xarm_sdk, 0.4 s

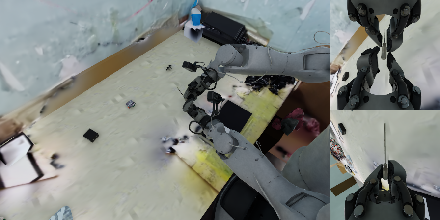R 512 2 91, 36 57 -74, -30 -68 -67, 10. L 483 24 84, 95 -29 -13, -30 -68 -66, 14. Camera 221 476 754, 39 -43 -81, -75 -66 0
right.set_servo_cartesian([512.3, 1.9, 90.8, -137.7, -4.2, -28.1])
right.set_gripper_position(68)
left.set_servo_cartesian([482.7, 23.6, 84.4, -101.4, -47.3, -98.5])
left.set_gripper_position(97)

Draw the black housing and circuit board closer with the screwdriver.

right.set_servo_cartesian([512.3, 2.3, 91.2, -137.7, -4.2, -28.1])
right.set_gripper_position(212)
left.set_servo_cartesian([482.5, 23.2, 84.0, -101.4, -47.3, -98.6])
left.set_gripper_position(0)
